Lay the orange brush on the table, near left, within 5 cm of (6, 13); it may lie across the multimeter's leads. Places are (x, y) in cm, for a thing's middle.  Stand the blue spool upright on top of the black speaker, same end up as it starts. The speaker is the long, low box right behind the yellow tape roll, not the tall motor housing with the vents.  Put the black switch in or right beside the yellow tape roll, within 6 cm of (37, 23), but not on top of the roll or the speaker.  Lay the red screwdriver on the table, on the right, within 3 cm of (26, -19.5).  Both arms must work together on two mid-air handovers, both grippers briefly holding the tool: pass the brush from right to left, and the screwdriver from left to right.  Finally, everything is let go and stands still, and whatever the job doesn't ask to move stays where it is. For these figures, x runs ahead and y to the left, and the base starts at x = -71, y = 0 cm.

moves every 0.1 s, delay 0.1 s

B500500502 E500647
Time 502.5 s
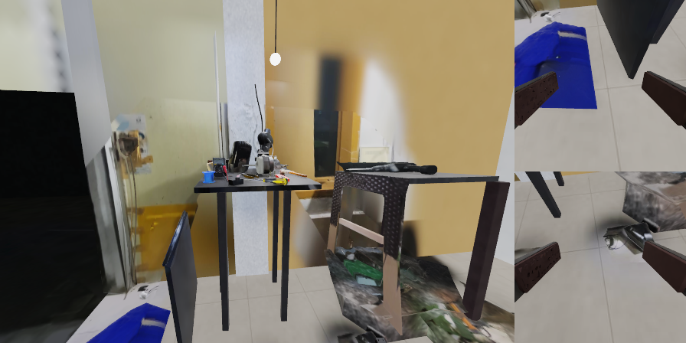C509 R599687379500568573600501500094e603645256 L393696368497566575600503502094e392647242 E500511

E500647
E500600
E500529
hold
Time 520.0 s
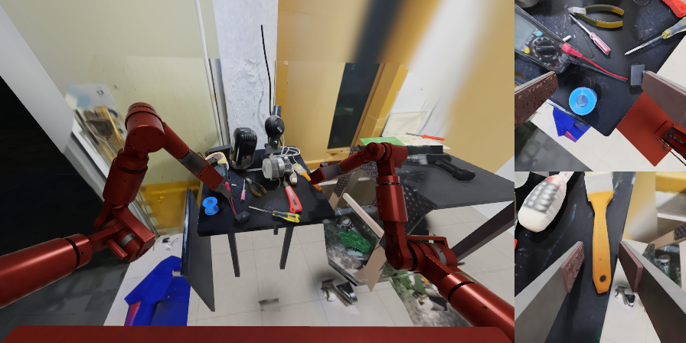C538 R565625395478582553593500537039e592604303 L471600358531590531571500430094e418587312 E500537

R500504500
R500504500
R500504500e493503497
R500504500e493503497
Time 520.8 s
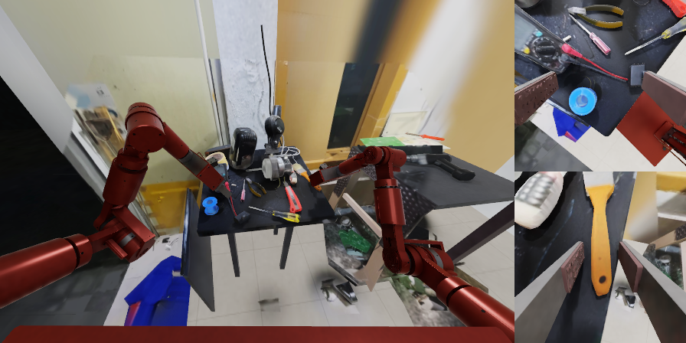C538 R565627395478582554593500537038e591606302 L471600358531590531571500430094e418587312 E500537

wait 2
R500499500
R500499500500500500462
R500500500500500500462
R500500500500500500479
R500500500500500500485
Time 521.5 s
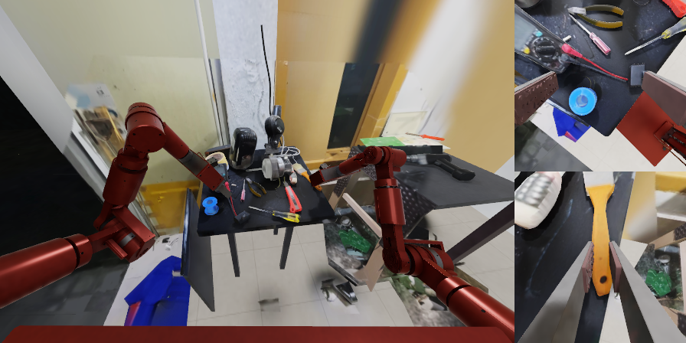C538 R565627395479582554593500537015e591606302 L471600358531590531571500430094e418587312 E500537

R500500500500500500486
R500500499500500500486
hold
hold
hold
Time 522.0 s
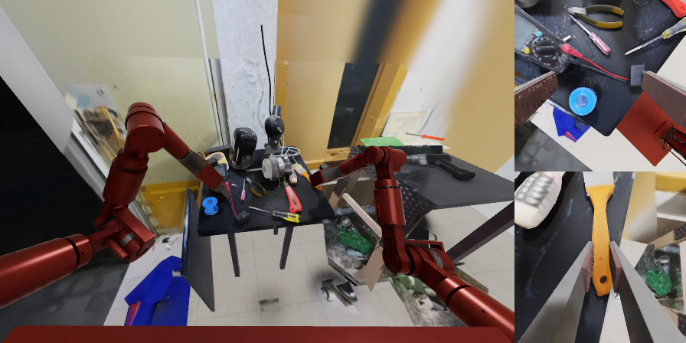C538 R565627395479582554593500537015e591606302 L471600358531590531571500430094e418586312 E500537

hold
R503491497 L501499501501503501500
R506482494 L502499502502505501500
R503470487 L503498503503508502500
R500458482 L504497504505511503500e486490505
R495463466503500501490 L506495506507514504491e483488506
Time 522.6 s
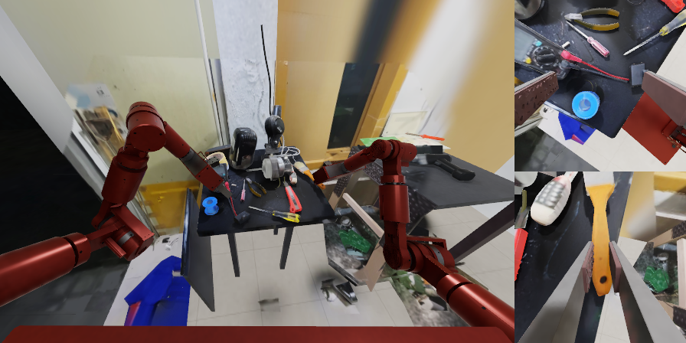C538 R566616389479582552593500538015e590605303 L472599359532589532562506422094e416585313 E500537

R491470452506501502490 L506494507508517505491
R480478450505500502490 L507494507509518505493
R471479454506499501490 L507495508509518505495
R467486470509490497490 L507494508509519505493
